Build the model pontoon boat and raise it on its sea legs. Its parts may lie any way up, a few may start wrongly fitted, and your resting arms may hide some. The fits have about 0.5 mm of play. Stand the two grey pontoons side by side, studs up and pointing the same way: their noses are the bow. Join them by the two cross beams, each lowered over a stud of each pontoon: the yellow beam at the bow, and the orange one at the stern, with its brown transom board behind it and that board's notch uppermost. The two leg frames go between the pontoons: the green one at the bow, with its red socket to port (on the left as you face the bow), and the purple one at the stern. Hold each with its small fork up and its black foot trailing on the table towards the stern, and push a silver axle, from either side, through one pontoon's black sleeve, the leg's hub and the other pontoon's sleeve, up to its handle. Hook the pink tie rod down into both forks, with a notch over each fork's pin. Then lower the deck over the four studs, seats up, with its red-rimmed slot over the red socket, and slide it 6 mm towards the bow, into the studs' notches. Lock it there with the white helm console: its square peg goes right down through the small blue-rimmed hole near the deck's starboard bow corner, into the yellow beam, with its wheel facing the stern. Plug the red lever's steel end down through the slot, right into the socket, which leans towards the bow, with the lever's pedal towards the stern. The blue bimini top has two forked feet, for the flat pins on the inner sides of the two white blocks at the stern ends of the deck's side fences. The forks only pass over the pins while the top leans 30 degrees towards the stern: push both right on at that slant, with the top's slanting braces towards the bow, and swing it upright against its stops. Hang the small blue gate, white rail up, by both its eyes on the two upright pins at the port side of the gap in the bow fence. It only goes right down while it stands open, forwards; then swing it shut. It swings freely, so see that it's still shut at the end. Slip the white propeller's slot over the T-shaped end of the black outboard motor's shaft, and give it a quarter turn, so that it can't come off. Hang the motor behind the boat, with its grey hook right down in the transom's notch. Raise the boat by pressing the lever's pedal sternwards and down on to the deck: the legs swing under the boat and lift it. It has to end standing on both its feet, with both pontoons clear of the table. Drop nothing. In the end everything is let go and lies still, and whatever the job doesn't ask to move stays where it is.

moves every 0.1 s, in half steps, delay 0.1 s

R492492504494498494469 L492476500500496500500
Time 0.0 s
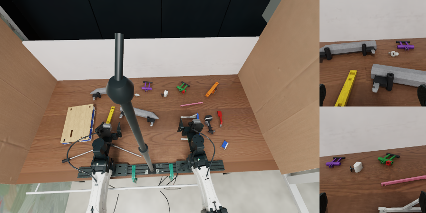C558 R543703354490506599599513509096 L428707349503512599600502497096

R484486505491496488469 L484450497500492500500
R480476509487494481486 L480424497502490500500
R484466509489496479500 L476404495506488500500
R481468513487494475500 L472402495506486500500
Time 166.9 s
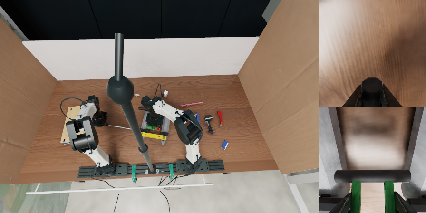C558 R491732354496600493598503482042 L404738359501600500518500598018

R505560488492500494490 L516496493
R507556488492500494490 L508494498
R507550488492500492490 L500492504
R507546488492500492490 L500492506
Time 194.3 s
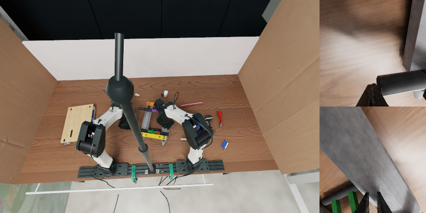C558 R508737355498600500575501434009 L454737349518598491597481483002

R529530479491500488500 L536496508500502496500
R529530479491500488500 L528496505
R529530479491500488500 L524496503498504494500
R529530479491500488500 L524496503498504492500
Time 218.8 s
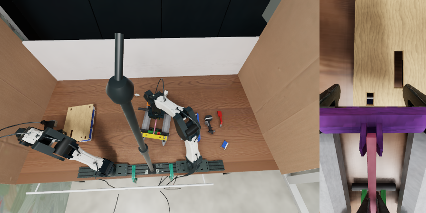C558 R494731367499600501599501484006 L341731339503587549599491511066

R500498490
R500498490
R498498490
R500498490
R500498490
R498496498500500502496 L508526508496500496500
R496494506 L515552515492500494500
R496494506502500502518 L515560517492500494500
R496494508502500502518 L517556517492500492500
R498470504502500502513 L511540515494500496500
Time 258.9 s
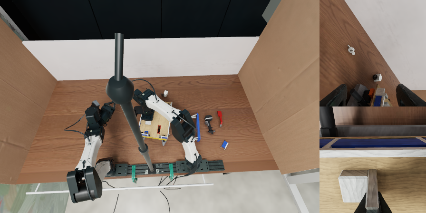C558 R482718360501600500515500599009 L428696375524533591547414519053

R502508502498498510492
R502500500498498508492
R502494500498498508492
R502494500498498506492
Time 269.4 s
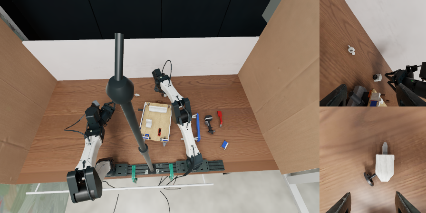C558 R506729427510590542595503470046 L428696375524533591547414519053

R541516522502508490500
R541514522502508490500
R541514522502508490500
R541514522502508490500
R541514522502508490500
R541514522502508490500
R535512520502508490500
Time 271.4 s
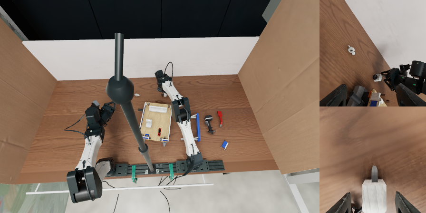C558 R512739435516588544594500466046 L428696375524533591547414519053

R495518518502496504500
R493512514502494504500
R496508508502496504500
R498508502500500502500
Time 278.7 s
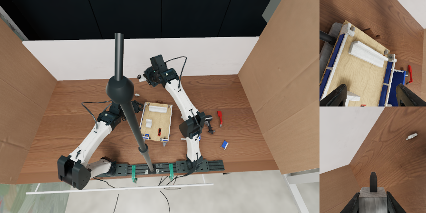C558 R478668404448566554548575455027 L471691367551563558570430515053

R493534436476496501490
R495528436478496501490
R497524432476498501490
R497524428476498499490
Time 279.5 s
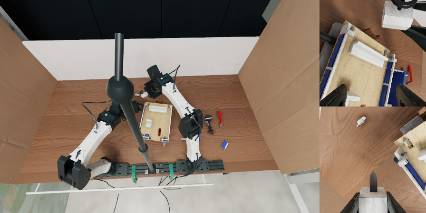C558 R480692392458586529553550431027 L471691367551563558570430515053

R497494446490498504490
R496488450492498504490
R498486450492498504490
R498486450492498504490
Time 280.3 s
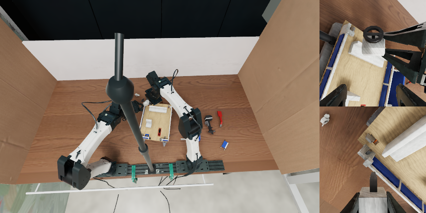C558 R482703383464592515552534422027 L471691367551563558570430515053

R494476462498496506490
R494476462498496506490
R494476464500496506490
R492472468502496506490
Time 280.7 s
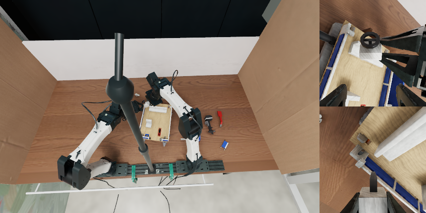C558 R483704382465593513552531420027 L471691367551563558570430515053

R491468470504494506490
R491464472504494508490
R491464474506494508490
R491464474506494508490
R493464474506494508490
R491464474506494508490
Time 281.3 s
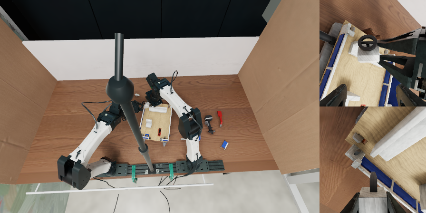C558 R483705381465593512552530420027 L471691367551563558570430515053

R491464476506494508490
R491464476506494508490
R491464476506494508490
R491464476506494508490
R491464476506494508490
R491464476506494508490
R491466480506496506490
R495478488504496504490
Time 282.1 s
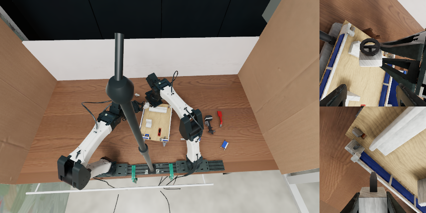C558 R482702379464592513553532421027 L471691367551563558570430515053

R498494494
hold
hold
L512516511498498500500
L521532521
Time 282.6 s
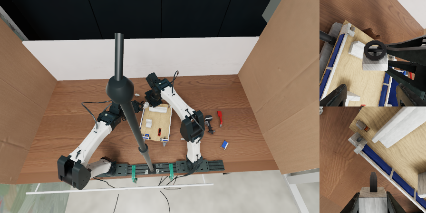C558 R482700378462591514553534422027 L472691367551562559570429514053

L517536517
L513542515494496502500
L511542515494496502500
L508544508492498504500
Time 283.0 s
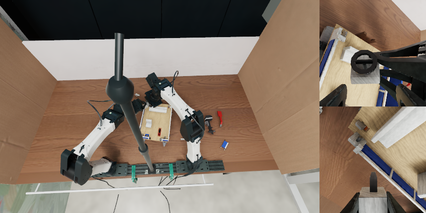C558 R482700378462592513553533422027 L476693371552561560569428513053

L506546506492498504500
L506540506494498504500
L506542504494498504500
L504542504492498504500
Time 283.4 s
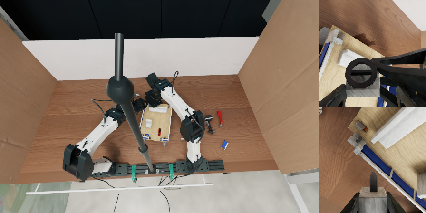C558 R482700378462592514553533422027 L478695374552561560568428513053

L500540502492498504500
R494498496 L494530500494498504500
R492498496 L490518500498500504500
R492498496 L490516498
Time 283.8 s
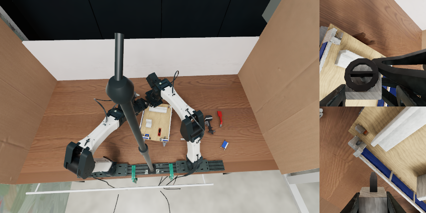C558 R483700379463592514552533422027 L479697375552561559568428513053

R492498496 L490516498
R492498496 L490516498
R492498496 L490516498
R494498496 L490516498
R494498496 L490516498
R494498496 L492516498
R494498496 L494516496
R494498496 L494516496
R494498496 L494516496
R494498498 L494516496
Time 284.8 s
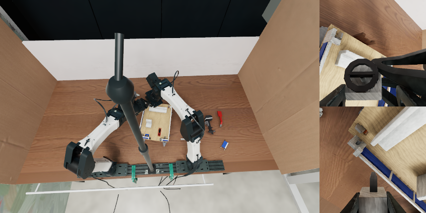C558 R483700379463592514553533422027 L479697375552561559569429513053

R494498498 L494514496
L494512498
L494508500
L496508498
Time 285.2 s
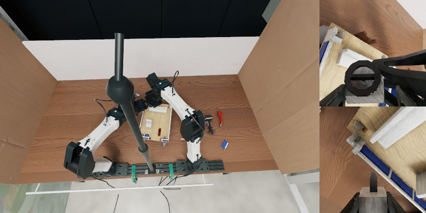C558 R482700378462592513553533422027 L479697374552562559569429513053

L496508498
L494508498
L496508498
L496508500
L494508500
L494508500
L496508498
L496508498
L496508498
L496508498
L490512498498494500500
L486516497496490500500
L492512498496492502500
R504500504 L500504500496498500500
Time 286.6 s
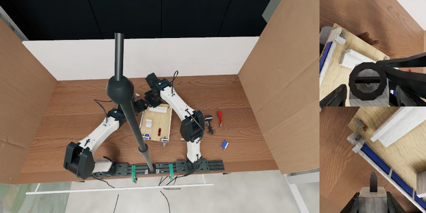C558 R481700377462592513554533423027 L478699374551562560569429515053

R506502504
R506504504
R506504504
R506504504
R506504504
R506504504
R508504504 L502496502
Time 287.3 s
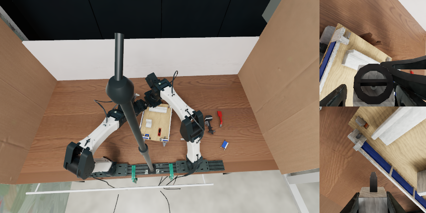C558 R481700377462591513554533423027 L478699374550563560569430516053

R508504504 L502494502
R508504504 L502494502
R508504504 L502494502
R508504504 L498482500502496498500
R508504504 L492472496504494496500
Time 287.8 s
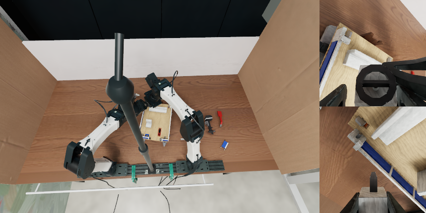C558 R481700377461591513554533423027 L478700374550564559569430517053

R508504504 L494476498504496496500
R506504504 L498480498504500498500
R504504502 L502484496
R504504502 L502484498506502498500
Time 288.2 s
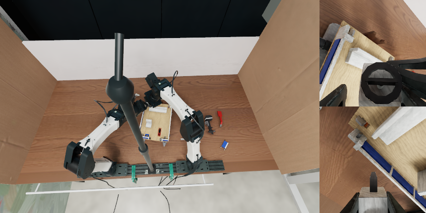C558 R481700377461591513554534423027 L477700374549565558569430519053

R504504502 L500482498506502498500
R504504502 L500482500506502498500
R504504502 L500482500506502498500
R504504502 L500482498506502498500
R504504500 L502482498506502498500
R504504500 L502482498506502498500
R502504500 L500482498506502498500
R504504500 L500482500506502498500
R502504500 L500482500506502498500
R502504500 L502482498506502498500
R502504500 L502482498506502498500
R504504500 L502482498506502498500
R504504500 L500482500506502498500
R502504500 L500482500506502498500
R502504500 L502482498506502498500
R502504500 L502482498506502498500
R502504500 L500482498506502498500
R502504500 L500482500506502498500
R502504500 L500482498506502498500
R502504500 L502482498506502498500
R504502500 L502482498506502498500
L502482498506502498500
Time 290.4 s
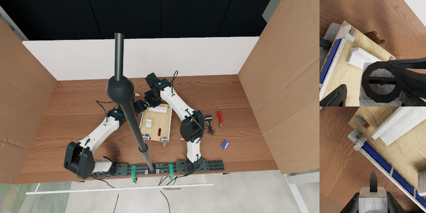C558 R481700377461591513554534423027 L477701374549565558569431519053

L500482500506502498500
L500482500506502498500
L502482498506502498460
L502482498506502498460
R504500502 L496488498504500500468
R504500502 L496490498504500500468
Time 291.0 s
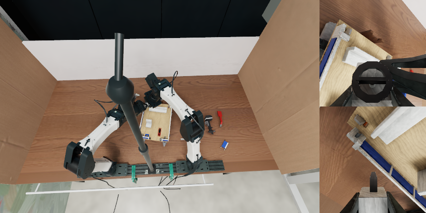C558 R481700377461591512554533422027 L478700374551564558569430518033

R504500502 L496490498504500500468
R504500502 L498490498
R504500502 L498490498
R504500502 L496490498
R504500502 L496490498
R504500502 L498490498
R504500502 L498490498
R504500502 L496490498
R504500502 L496490498
R504500502 L498490498
R504500502 L498490498
R504500502 L496488498
R504500502 L496490498
L498488498
R504500502 L498488498
L496490498
L496490498
L498490498
L498490498
L496490498
L496488498
L498490498
L498490498
L498490498
L496490498
R502500502 L498494498
R500500500 L502500500500500500490
R500500502500500500520
R500500502500500500520
R500500500500500500516
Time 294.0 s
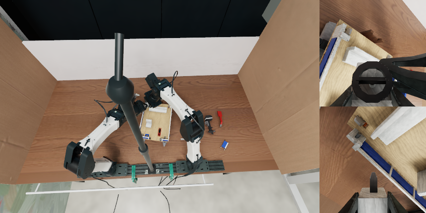C558 R482700378463592513553533422038 L478700373551564558569430518033

R483496487496494506500
R473496481494492510500
R471494479493492512500
R479466477495490514500
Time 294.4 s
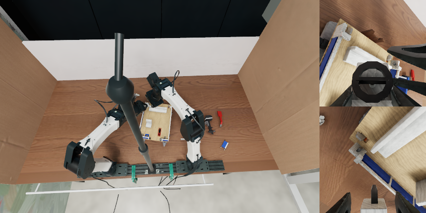C558 R485701380466593516552533421046 L478700373550564558569430518033

R487436473495488516500
R489412477499488520500
R499404486505484522500
R513416479503480520500
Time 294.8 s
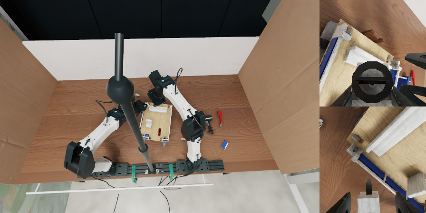C558 R489696379469594515552530420046 L478700373550564558569430518033

R525450477499476516500 L500494492498504508490
R523476481499474516500 L501490482493508514490
R523498479497472514500 L503480478493512520490
R525514473491470512500 L509474478497516520490
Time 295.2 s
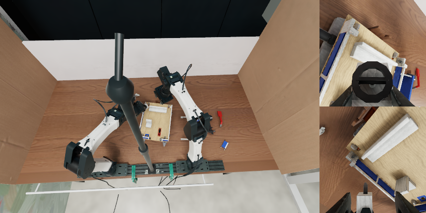C558 R501693379470595513556529422046 L477700371547571553573435522033

R531516477493470512508 L511474477497518522490
R535514486495470512508 L509478472495520522490
R537510490500470510500 L509478470493520522490
R517502489501472512500 L509482478497516518490
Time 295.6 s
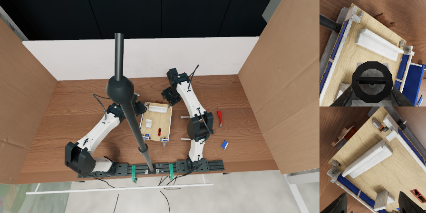C558 R512698380474596508561523424053 L477698366543579545581445520033

R519504487499472512500 L511486479497518518490
R527506487499470512500 L507492472493518520490
R539510490499470512500 L508494468491520522490
R521504489499474514500 L509494478495516516490
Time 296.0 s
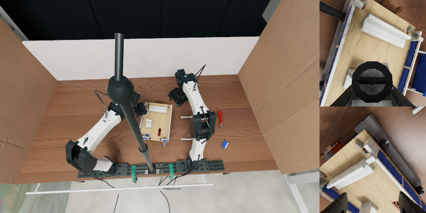C558 R523702380476597504567520429053 L478697361537585536587454517033

R520506491499472512500 L509494476495516516490
R526512493499472512500 L507496470491516516490
R540520498500472510500 L508496464489518517490
R522518497500474510500 L509494476493516512490
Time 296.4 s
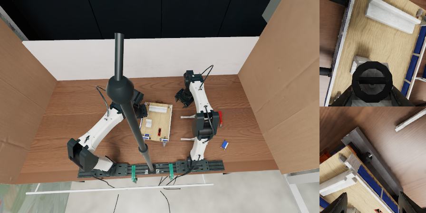C558 R534704380477597503573519434053 L478696356532591528592463514033

R520522499498474510500 L509496476493516514490
R526530499496472510500 L505496470491518518490
R542538502494472510500 L508498464489520521490
R522532501494476510500 L507496476495516516490
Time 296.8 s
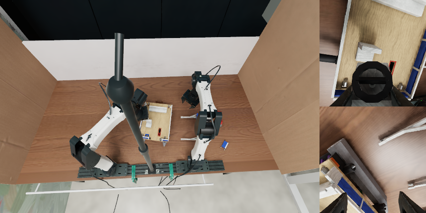C558 R547708380481598500579516441053 L479696349524595517596474509033

R522532503496474510500 L507502478495516516490
R526532505496474510500 L503506472491516520490
R542538508496474510500 L504510466489518521490
R524530509498478510500 L505506476493516516490
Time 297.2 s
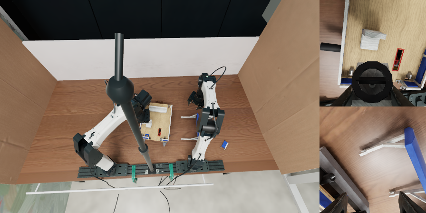C558 R556712380484599497583512446053 L479697345517598511598482504033

R523526513500476510500 L503510476493516516490
R529524517502476510500 L503516470491516520490
R545532522502476510500 L504524464487518523490
R529524521504478510500 L503520474491516518490
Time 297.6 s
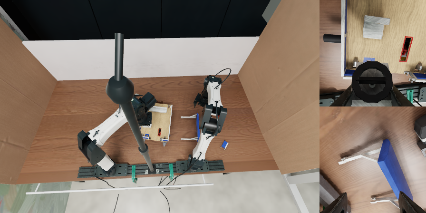C558 R567717379487599492587508451053 L480699341509600505600491497033

R527522523504476510500 L501526482495512512490
R533520528506476508500 L499536482496510508490
R547528530506476508500 L495554474493510512490
R529524525504480508500 L493546476494508510490
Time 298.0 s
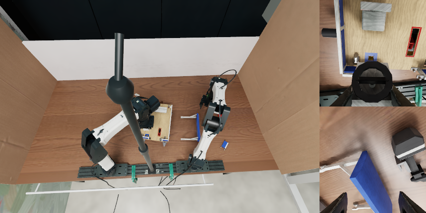C558 R578721380490599489591505458053 L481704338503600501600497493033

R529524527506478508500 L493528482496506508490
R535526532506476508500 L493514488498504504490
R548532532506476508500 L494510490
R533528528506480510500 L495508488
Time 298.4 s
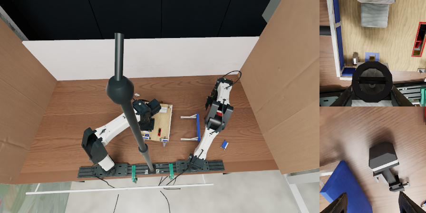C558 R589725380494599487594501465053 L481708337501600500600499491033

R531528528506478510500 L494506490
R536528534506478508500 L494506490
R544532534506478506500 L494506490
R531530530506480508500 L494506490
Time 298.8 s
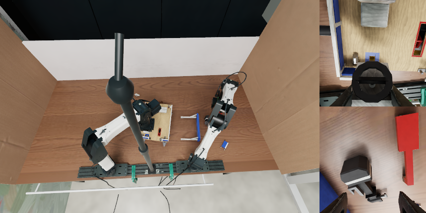C558 R600729381497599485596498472053 L481708336501600500600499491034

R521526527506482510500 L494506490
R514522533508482510500 L494504492
R513522531508484510500 L496502494
R505524528506486510500 L498500496
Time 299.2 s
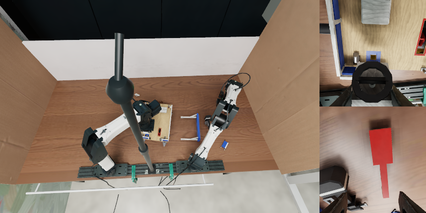C558 R609732382501599484597496478053 L480709336500600498600500490034

R499522528505488512500
R493518530507488512500 L498496498
R491518528507490512500 L498496500
R489518527507490512500
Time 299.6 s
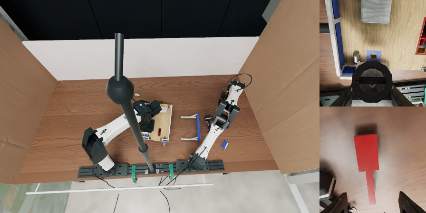C558 R613734382503599483598494482053 L480709335499600498600500490034

R491518530507492512500
R489520529507492512500
R485518529507494512500 L498496498
R479516527507494514500
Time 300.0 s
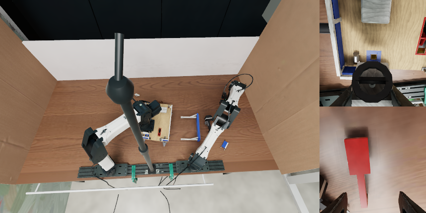C558 R616735382504598483598493484053 L480709335499600498599500490034

R475512529507494514500
R473512529507496514500
R473514529509496514500
R471514529509496514500
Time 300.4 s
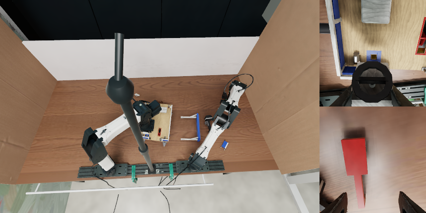C558 R617735382504598482599493485053 L480709335500600499599500490034

R471514527507496514500
R469514525507496514500
R471514527509496514500
R471514527507496514500
R469514525507496514500
R471514527507496514500
R469514527507496514500
R471514527509496514500
R471514529509498514500
R469514525507496516500
R469514527507498516500
R469514529509498514500
R471516529509498514500
R469516527509498514500
R469514527507496514500
R469514527507496516500
R469514527507498514500
R469514529509498514500
R469516529509498514500
R469516527509496514500
R467514524507496516500 L502516494498504500490
R467514524507496516500 L504528490496506500490
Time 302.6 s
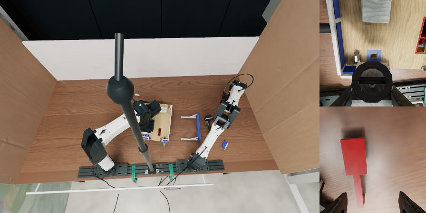C558 R617735382504598482599493485053 L480709335500600499599500489034

R469514527507498514500 L509534488496508500490
R469514527509498514500 L508524490496506498490
R469514527509498514500 L506522494
R467514524507496516500 L506520496
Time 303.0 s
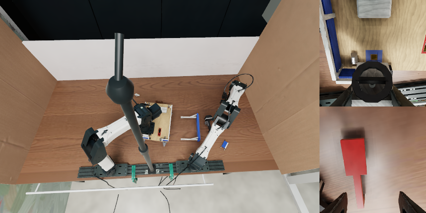C558 R617735382504598482599493485053 L480713333499600498599501486034

R467514524507496516500 L504520496
R469514527507498514500 L504518496
R469514527509498514500 L504516496
R469514527509498514500 L502506500498498498490
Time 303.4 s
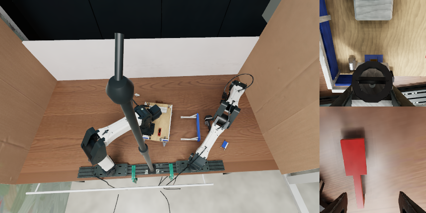C558 R617735382504598482599493485053 L480717334499600498599501486034

R467514524507496516500 L500500504498494500490
R467514524507496516500
R469514527507498514500 L502500504
R469514527509498514500 L504500504
R469514527509498514500 L504500504
R467514524507498516500 L504500504
R467514524507498516500 L504500504
R469514527507496514500 L504500504
R469514527509498514500 L504500502
R469514527509498514500 L506500502
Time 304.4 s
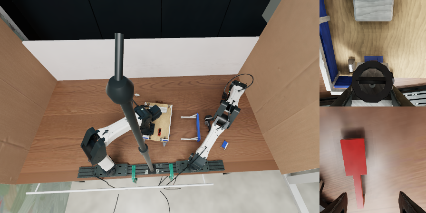C558 R617735382504598482599493485053 L480717334499600498599501486034

R467514524507498516500 L504500502
R467514524507498516500 L504500502
R469514527507498514500 L504500502
R469514527509498514500 L504500502
R469514527509496514500 L504500502
R467514524507496516500 L504500502
R467514524507498516500 L504500502
R469514527507498514500 L504500502
R469514527509498514500 L504500502
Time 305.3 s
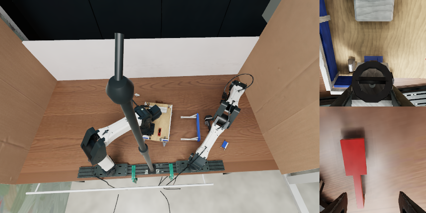C558 R617735382504598482599493485053 L480717334499600498599501487034

R469514527509498514500
R467514524507496516500
R467514524507496516500
R469514527507498514500
R469514527509498514500
R469514527509498514500
R467514524507498516500
R467514524507498516500 L498508502500500502490
R469514527507496514500 L496516502498500506490
R469514527509498514500 L492520502498500508490
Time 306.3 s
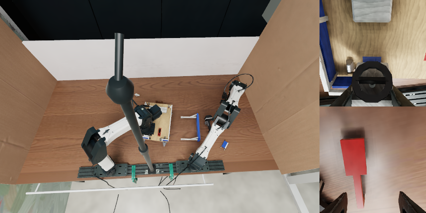C558 R617735382504598482599493485053 L481717334499600498599501487034

R469514527509498514500 L492522500498500508490
R467514524507498516500 L494516496500500502490
R467514524507498516500 L496512494502500496490
R469514527509498514500 L494518492
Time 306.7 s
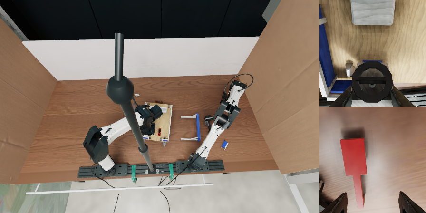C558 R617735382504598482599493485053 L481719334498600496599502488034

R469514527509498514500 L492520492
R467514524507496516500 L492514494
R467514524507496516500 L492508494
R467514526507498516500 L492508494
